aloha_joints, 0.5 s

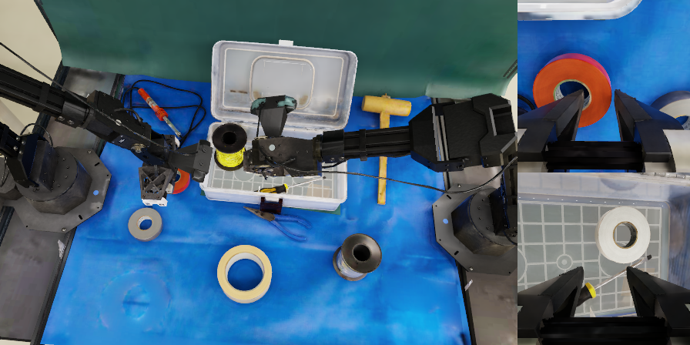R joints -1 33 -10 -23 86 90, 91 -35 79, 40 -28 -87, 1 -95 31, 40. L joints 8 -8 55 -2 38 9, 33 228 33, 0 -10 -99, -100 0 0, 24. Camera -320 13 849, 44 2 -90, 9 -100 2
[0.146, -0.143, 0.961, -0.027, 0.655, 0.165, 0.37, -0.015, 0.569, -0.181, -0.410, 1.493, 1.572, 0.64]

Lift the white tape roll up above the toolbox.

[0.146, -0.143, 0.961, -0.027, 0.655, 0.165, 0.09, -0.100, 0.613, -0.070, -0.442, 1.325, 1.566, 0.63]
